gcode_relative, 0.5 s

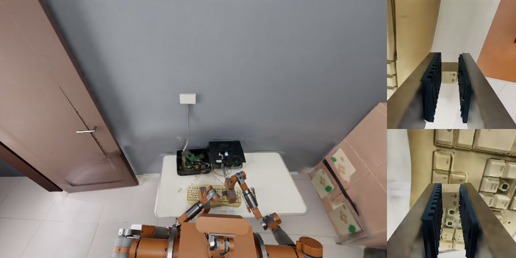R 435 -166 77, 0 -1 -100, 99 13 0, 13. L 354 48 69, -4 17 -99, -98 -22 1, 13. Camera -105 76 1374, 70 3 -71, 5 -100 0

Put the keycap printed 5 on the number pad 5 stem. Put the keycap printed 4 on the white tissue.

T1 G91 G1 X19.3 Y-52.2 Z-22.3 A-0.7 B-0.2 C-6.4 S7.3
T2 G91 G1 X-9.7 Y-36.7 Z-42.6 A0.1 B3.5 C-6.0 S7.6
